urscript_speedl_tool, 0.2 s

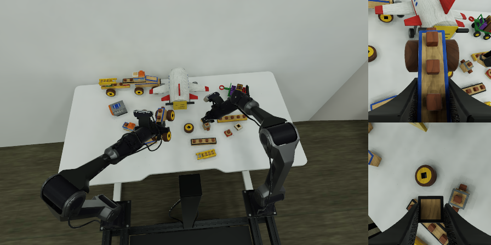R 101 888 528, -52 85 8, 71 38 60, 30. L -112 814 461, 35 63 69, 93 -30 -20, 31. Camera 1007, -1 87 50, 100 1 0

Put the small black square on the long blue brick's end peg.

speedl(in_tool([-0.054, -0.129, -0.026, 0.38, -0.13, 0.29]), a=5) # right
rq_move(255) # right
speedl(in_tool([-0.033, -0.007, 0.010, -0.15, 0.05, 0.25]), a=5) # left
rq_move(255) # left
